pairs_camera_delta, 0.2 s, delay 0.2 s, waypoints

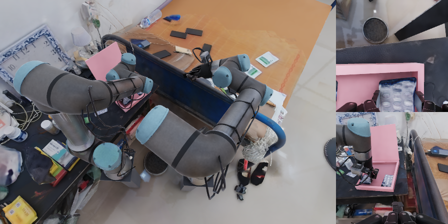R 95 -195 981, -71 3 70, 52 -65 55, 1. L -269 -79 1176, -22 63 74, -66 46 -59, 59. Camera 1042, 2 -47 -88

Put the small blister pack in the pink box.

R: position x=+0 y=+0 z=+0 rotation rx=+0.1 ry=+0.2 rz=+0.5 grip=+1 | L: position x=+0 y=+6 z=+5 rotation rx=+0.0 ry=-0.2 rz=+0.5 grip=-40
